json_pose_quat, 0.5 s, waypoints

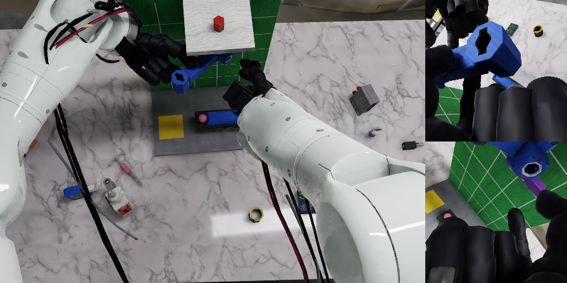R 558 -95 323, 98 22 -2, 3 -1 100, 23, tips -14 -141 196, -4 -165 189, -30 -137 94, -13 -136 82, 2 -128 80. L 551 2 346, -30 -95 2, -2 -2 -100, 19, tips -29 152 184, -19 169 179, -29 139 85, -18 136 76, 1 130 70. Camera 165 -24 1124, 29 0 -96, -2 -100 0
{"right": {"position": [0.558, -0.095, 0.323], "rotation": [0.432, 0.451, 0.556, 0.549], "gripper": 0.023, "thumb": [-0.014, -0.141, 0.196], "index": [-0.004, -0.165, 0.189], "middle": [-0.030, -0.137, 0.094], "ring": [-0.013, -0.136, 0.082], "little": [0.002, -0.128, 0.080]}, "left": {"position": [0.551, 0.002, 0.346], "rotation": [0.113, -0.100, -0.691, 0.707], "gripper": 0.019, "thumb": [-0.029, 0.152, 0.184], "index": [-0.019, 0.169, 0.179], "middle": [-0.029, 0.139, 0.085], "ring": [-0.018, 0.136, 0.076], "little": [0.001, 0.130, 0.070]}}

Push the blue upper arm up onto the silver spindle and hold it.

{"right": {"rotation": [0.432, 0.450, 0.556, 0.549], "gripper": 0.027, "thumb": [-0.013, -0.142, 0.195], "index": [-0.003, -0.165, 0.189]}, "left": {"position": [0.551, 0.003, 0.348], "gripper": 0.036, "thumb": [-0.036, 0.146, 0.187], "index": [-0.025, 0.178, 0.183]}}
